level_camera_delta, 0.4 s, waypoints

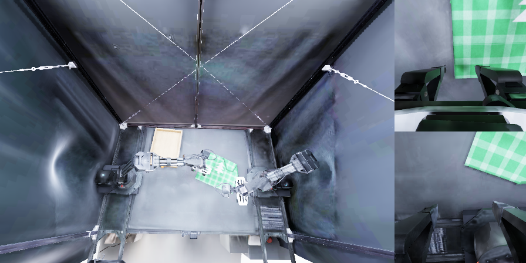R 276 1077 117, 0 100 0, 3 0 100, 62. L 45 1191 269, 3 100 0, 91 -3 -41, 47. Camera 1245, 2 90 44, 100 -3 0

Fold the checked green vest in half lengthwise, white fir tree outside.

R500500500500500500499 L494521498500500503499
